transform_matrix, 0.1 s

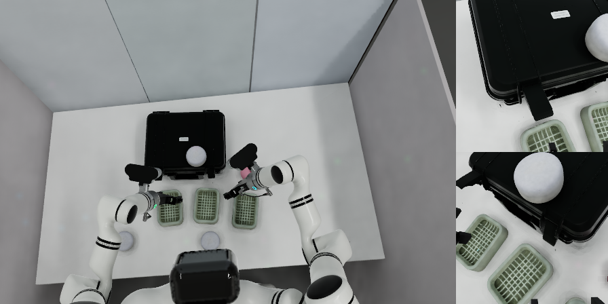R 354 -84 133, 12 38 -92, 59 -77 -25, 62. L 352 131 122, 28 -25 -93, -33 -93 15, 62. Camera 40 -47 1322, 35 -2 -94, -9 -100 -1
right matrix: 0.797 0.592 0.119 0.354 0.513 -0.768 0.384 -0.084 0.319 -0.246 -0.916 0.133; gripper: 0.062
left matrix: 0.900 -0.329 0.285 0.352 -0.263 -0.933 -0.247 0.131 0.347 0.148 -0.926 0.122; gripper: 0.062

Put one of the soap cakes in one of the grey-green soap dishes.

left matrix: 0.900 -0.329 0.285 0.347 -0.263 -0.933 -0.247 0.137 0.347 0.148 -0.926 0.122; gripper: 0.054
